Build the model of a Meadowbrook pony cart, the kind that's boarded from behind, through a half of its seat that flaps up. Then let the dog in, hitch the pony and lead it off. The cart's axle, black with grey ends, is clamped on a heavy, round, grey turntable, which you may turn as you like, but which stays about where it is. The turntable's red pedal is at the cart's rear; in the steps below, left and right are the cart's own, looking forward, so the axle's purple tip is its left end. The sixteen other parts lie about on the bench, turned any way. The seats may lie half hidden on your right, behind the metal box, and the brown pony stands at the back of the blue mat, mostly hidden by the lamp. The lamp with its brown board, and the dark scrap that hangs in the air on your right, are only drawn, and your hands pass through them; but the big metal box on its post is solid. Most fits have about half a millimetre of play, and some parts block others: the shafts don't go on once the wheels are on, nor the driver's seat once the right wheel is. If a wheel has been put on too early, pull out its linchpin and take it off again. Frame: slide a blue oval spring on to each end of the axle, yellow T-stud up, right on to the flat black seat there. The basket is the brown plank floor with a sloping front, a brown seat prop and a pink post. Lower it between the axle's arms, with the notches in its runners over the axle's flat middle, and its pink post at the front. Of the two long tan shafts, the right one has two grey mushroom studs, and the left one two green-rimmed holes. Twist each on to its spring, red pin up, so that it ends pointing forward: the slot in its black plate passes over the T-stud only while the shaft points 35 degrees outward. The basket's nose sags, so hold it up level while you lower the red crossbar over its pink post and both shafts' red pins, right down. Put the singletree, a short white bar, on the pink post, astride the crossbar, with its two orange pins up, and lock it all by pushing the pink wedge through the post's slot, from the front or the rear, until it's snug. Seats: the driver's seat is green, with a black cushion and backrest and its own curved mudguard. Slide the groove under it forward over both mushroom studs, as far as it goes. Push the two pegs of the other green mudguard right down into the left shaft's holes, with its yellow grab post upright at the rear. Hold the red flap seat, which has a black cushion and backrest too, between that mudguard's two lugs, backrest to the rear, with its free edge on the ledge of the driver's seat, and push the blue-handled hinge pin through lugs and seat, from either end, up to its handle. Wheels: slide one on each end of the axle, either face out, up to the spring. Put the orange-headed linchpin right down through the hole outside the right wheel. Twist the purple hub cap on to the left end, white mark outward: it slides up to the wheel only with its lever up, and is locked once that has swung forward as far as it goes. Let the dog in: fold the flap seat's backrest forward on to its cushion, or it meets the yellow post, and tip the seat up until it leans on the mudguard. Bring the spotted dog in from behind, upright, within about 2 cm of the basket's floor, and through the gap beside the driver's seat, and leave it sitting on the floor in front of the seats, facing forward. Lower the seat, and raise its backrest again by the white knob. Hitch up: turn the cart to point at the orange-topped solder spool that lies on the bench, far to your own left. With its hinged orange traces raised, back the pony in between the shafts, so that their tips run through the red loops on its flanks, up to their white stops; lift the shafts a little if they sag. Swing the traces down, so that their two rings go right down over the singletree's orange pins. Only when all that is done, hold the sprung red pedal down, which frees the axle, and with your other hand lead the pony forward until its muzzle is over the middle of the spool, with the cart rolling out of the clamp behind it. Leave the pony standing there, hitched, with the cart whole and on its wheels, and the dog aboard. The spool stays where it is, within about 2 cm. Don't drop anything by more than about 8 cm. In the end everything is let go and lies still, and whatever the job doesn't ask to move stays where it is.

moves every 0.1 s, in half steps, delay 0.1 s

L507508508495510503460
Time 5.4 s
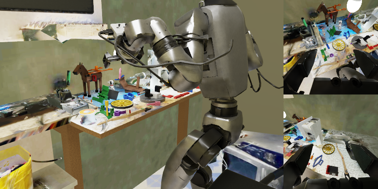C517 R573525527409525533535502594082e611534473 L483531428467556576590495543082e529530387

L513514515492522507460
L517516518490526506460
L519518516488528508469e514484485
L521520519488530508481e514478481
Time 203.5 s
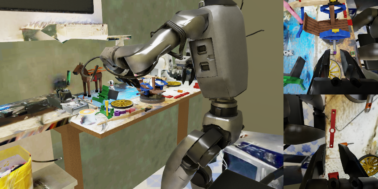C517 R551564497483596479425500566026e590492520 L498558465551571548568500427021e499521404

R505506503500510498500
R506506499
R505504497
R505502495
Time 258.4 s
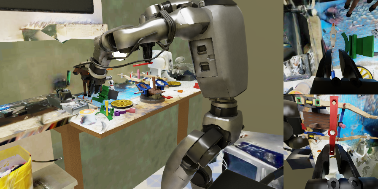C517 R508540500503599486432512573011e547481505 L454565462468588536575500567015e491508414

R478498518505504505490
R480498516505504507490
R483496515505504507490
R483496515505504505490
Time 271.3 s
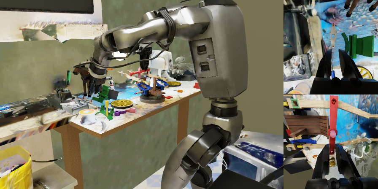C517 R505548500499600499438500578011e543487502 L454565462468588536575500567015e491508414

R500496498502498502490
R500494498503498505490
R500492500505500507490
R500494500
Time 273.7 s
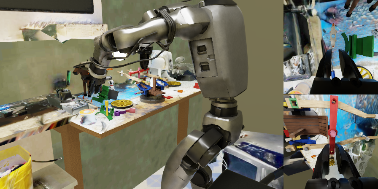C517 R505547500497600505437494578011e543486501 L454565462468588536575500567015e491508414

hold
hold
hold
hold
R502500500497500497490
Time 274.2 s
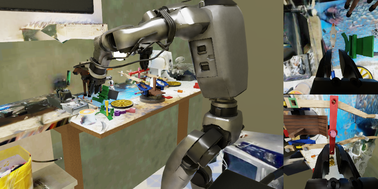C517 R505547500497600505437494578011e543486501 L454565462468588536575500567015e491508414

R502500500495498495490
R502502498495498495490
R501502496
R499502496500504500490
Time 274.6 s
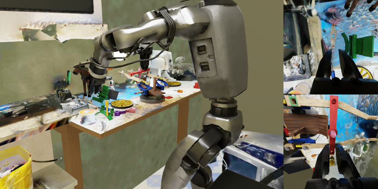C517 R505548500499600503436497577011e543486501 L454565462468588536575500567015e491508414

R499502494500506500490
R499504496500504500490
R499504496498498500490
R499504496
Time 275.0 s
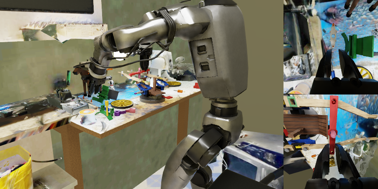C517 R505548500499600504438496578011e542487501 L454565462468588536575500567015e491508414

R499502496
R501502496
R501502496
R501502496
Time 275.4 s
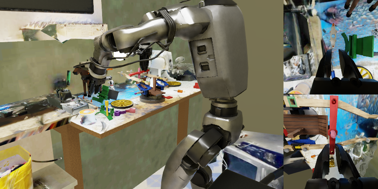C517 R505549500498600503437496577011e542487501 L454565462468588536575500567015e491508414

R501502496
R501500496
R501500496
R501500496
R501500496
R501500496
R501500496
R501500496
R501502494499502496490
R501502494500504492490
R501502496499504496490
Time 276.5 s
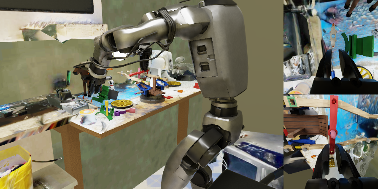C517 R504549500500600504437497578011e542487501 L454565462468588536575500567015e491508414

R503504497496502501490
R502506498493500505490
R500506498493500505490
R501504496495498505490
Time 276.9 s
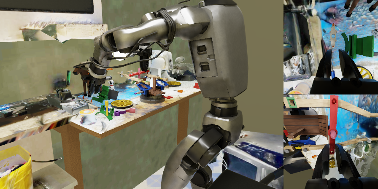C517 R505550500499600501438499579011e542488501 L454565462468588536575500567015e491508414

R501504496495496505490
R501504496492498507490
R501506496492502509490
R499504496494502507490
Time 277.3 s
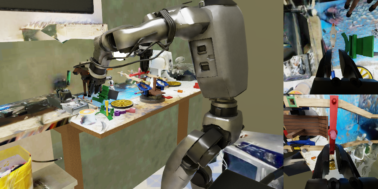C517 R505550500497600499437499578011e544488503 L454565462468588536575500567015e491508414

hold
hold
hold
hold
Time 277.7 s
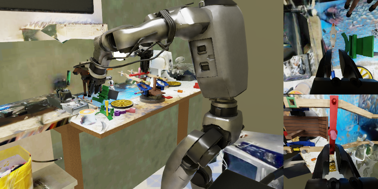C517 R505551500494600498438498578011e545489504 L454565462468588536575500567015e491508414

hold
hold
hold
hold
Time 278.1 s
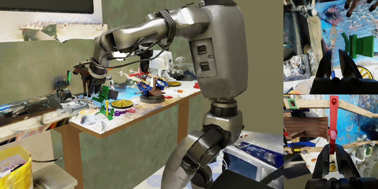C517 R505551500494600497438498578011e545489504 L454565462468588536575500567015e491508414

R502504500500500498490
R502508500
R502508502503500497490
R502508500
R502506500
R502504500
R502504500
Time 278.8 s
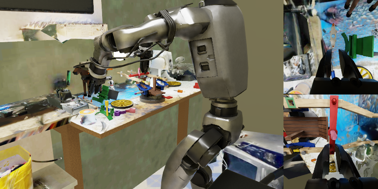C517 R505551500494600498438498579011e544489504 L454565462468588536575500567015e491508414

R502504500
R504504499
R504504499
R502502500
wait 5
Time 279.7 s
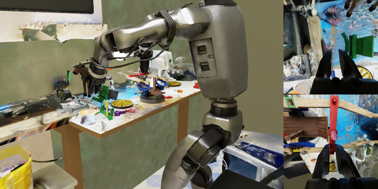C517 R505552500495600498438498578011e544489503 L454565462468588536575500567015e491508414

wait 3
R500502498499500496490
R500502498500498492490
R500502498499498494490
R502502498
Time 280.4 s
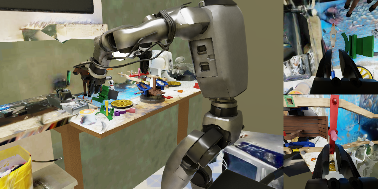C517 R505552500498600499437499578011e543489502 L454565462468588536575500567015e491508414

R502502498
R502502500
R500504500
hold
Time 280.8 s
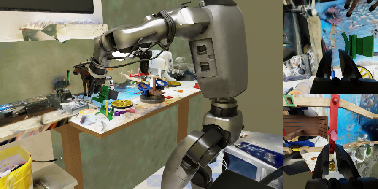C517 R505552500498600499437500578011e543489502 L454565462468588536575500567015e491508414

R500504498
R501504496
R501504496
R503504497
R500502498
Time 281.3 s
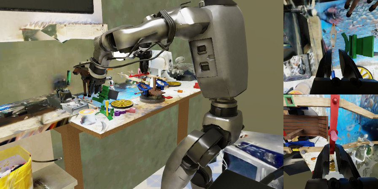C517 R505552500498600499437500578011e543489502 L454565462468588536575500567015e491508414

hold
hold
hold
hold
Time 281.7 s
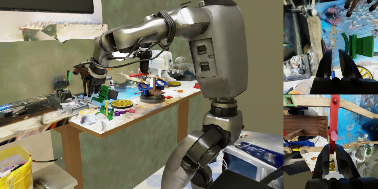C517 R505552500499600499437500578011e543489502 L454565462468588536575500567015e491508414

hold
R500502498498500502514
R500502498498500500510
R500502498498500500507
R495496505
R495494505
